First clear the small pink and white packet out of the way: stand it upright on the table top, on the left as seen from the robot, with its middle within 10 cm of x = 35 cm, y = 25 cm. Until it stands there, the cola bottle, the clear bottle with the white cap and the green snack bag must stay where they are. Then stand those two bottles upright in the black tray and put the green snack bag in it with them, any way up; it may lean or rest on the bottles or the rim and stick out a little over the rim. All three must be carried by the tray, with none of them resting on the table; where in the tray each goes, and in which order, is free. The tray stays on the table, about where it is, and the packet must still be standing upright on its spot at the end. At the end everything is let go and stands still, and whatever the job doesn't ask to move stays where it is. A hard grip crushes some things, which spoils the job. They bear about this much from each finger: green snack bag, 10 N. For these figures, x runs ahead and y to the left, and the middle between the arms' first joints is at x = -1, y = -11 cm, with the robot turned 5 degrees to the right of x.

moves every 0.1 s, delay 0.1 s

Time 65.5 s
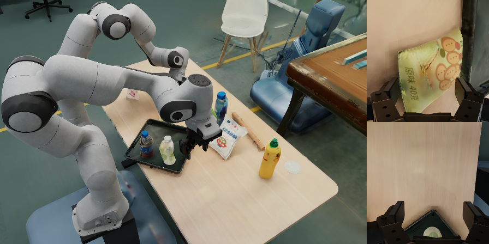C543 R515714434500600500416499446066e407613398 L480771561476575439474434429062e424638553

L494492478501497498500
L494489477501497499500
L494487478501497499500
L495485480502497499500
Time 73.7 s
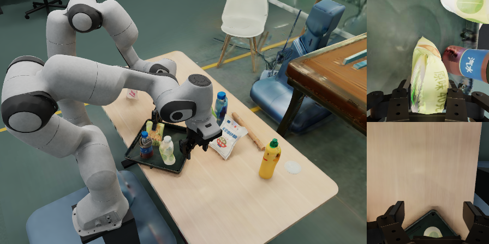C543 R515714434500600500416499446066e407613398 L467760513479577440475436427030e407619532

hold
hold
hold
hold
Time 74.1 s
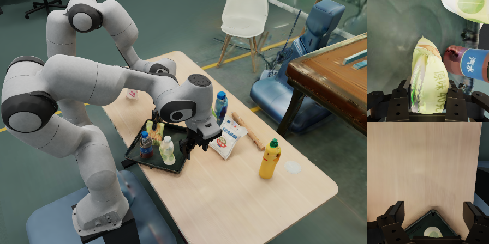C543 R515714434500600500416499446066e407613398 L467760514479577439475436427030e407619532

hold
L500500499499501500532
L500500500499500500532
L500500500500500500529
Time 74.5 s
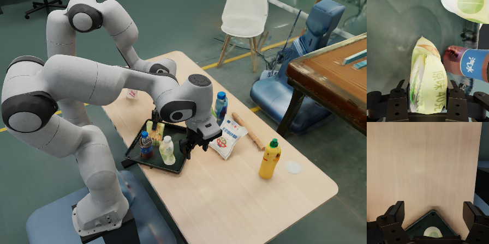C543 R515714434500600500416499446066e407613398 L467760513479577439475436428037e407619532

L500499500500500500520
L500499499500500500511
hold
hold
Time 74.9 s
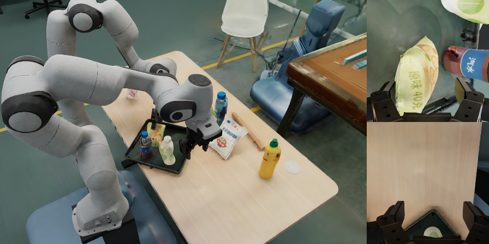C543 R515714434500600500416499446066e407613398 L467760514479577439475436428062e407619532

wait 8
L501503504
L502507508
L504512512
L505516516
L506519520
L507519521
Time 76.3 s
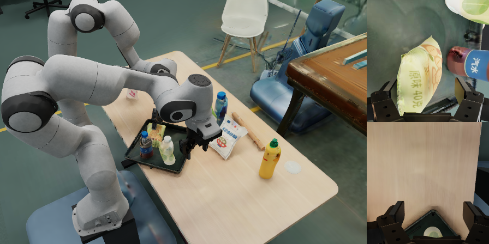C543 R515714434500600500416499446066e407613398 L468761515479576439475435428061e409620533

L507514523
L508508524
L508500523
L506493521
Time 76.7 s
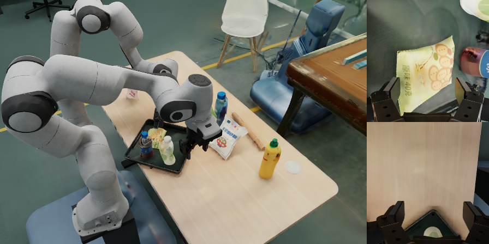C543 R515714434500600500416499446066e407613398 L470765521480577439476436427061e412622536

L504487518
L503483516
L502474515
L501464515
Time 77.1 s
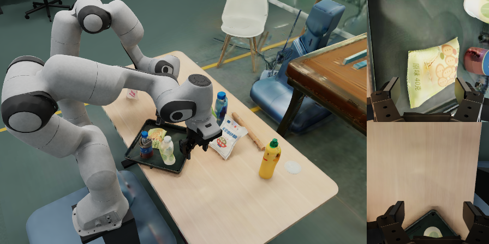C543 R515714434500600500416499446066e407613398 L473762526480577439475436428061e411622537

L501449516
L500438516
L499437513
L497440510
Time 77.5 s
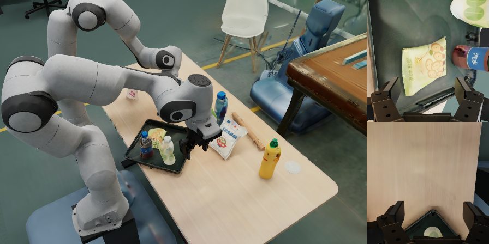C543 R515714434500600500416499446066e407613398 L475749530480576438473435429061e406619536

L495454507
L494466505
L493481504501500503500
L493490503501500503500
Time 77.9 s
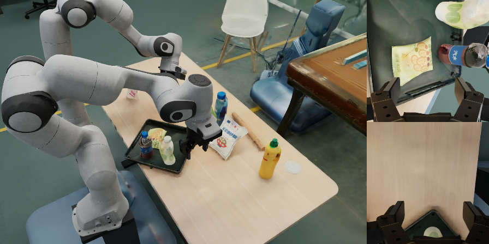C543 R515714434500600500416499446066e407613398 L475736531481577439473436428061e398615534

L494496503501499503500
L494497503501499503500
L495497503501499503500
L495497503501499503500
L495497503501499503500
L495497503501499503500
L495497503
L495497503
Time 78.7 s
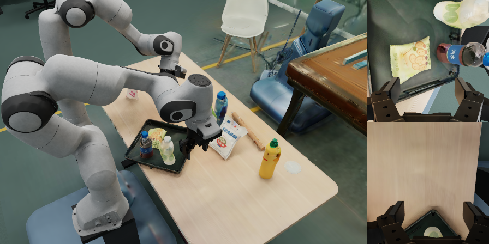C543 R515714434500600500416499446066e407613398 L475735531480577439473436428061e398615533

L496497503
L497497502
L498498500
hold
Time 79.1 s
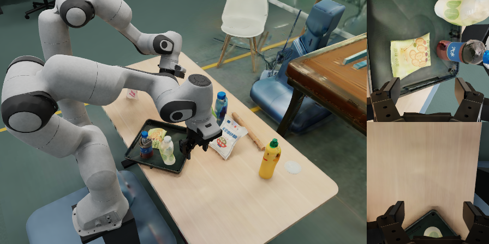C543 R515714434500600500416499446066e407613398 L474734532479576439475436428061e397615533

hold
hold
hold
hold
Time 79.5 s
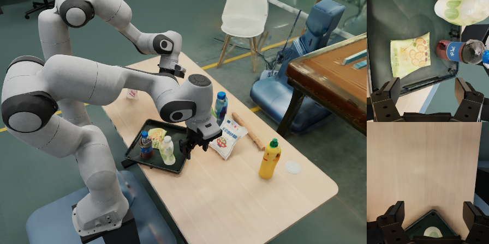C543 R515714434500600500416499446066e407613398 L474734532479576439475436428061e397614533

hold
hold
hold
hold
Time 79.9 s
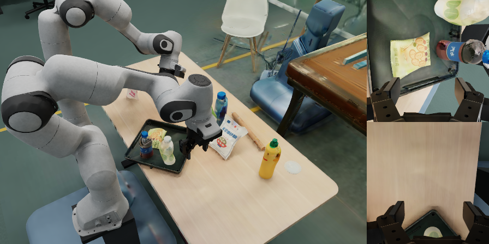C543 R515714434500600500416499446066e407613398 L474734532479576439475436428061e397614533

hold
hold
hold
hold
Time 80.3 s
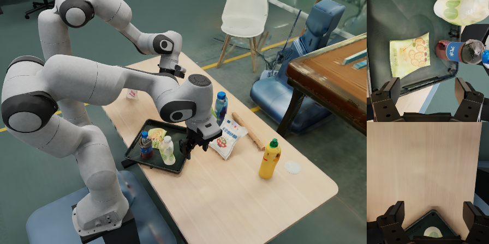C543 R515714434500600500416499446066e407613398 L474734532479576439475436428061e397614533

done
